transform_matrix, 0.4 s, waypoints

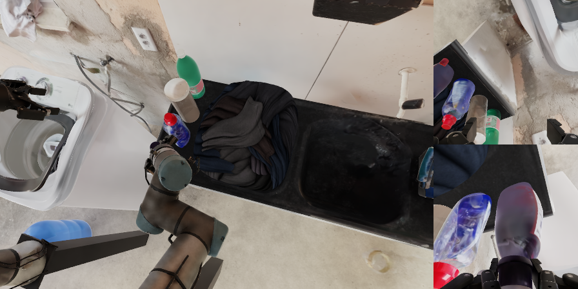R 523 -88 232, 29 59 -76, -92 39 -5, 45. L 550 210 409, 43 -26 -87, 53 85 1, 88. Camera 389 -446 960, 26 20 -94, 28 -95 -13
right matrix: -0.270 -0.919 0.288 0.523 -0.708 0.392 0.587 -0.088 -0.652 -0.046 -0.757 0.232; gripper: 0.045
left matrix: -0.731 0.532 0.427 0.550 0.467 0.847 -0.256 0.210 -0.497 0.012 -0.868 0.409; gripper: 0.088

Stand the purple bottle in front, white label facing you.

right matrix: -0.265 -0.919 0.293 0.523 -0.702 0.392 0.595 -0.088 -0.661 -0.048 -0.749 0.225; gripper: 0.005
left gripper: 0.087
